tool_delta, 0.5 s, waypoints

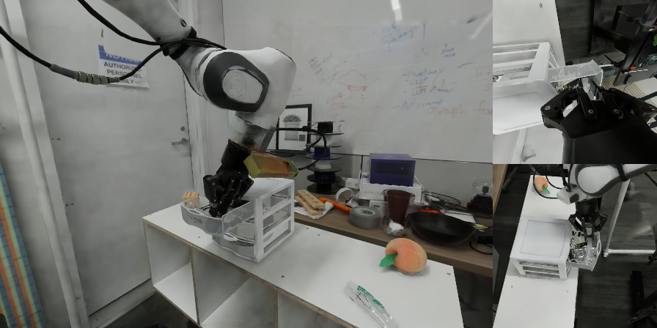R -73 204 473, -41 90 11, -66 -21 -72, 25. Camera 361, -1 20 98, 100 4 0

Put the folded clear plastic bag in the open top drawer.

R516495426500500500531
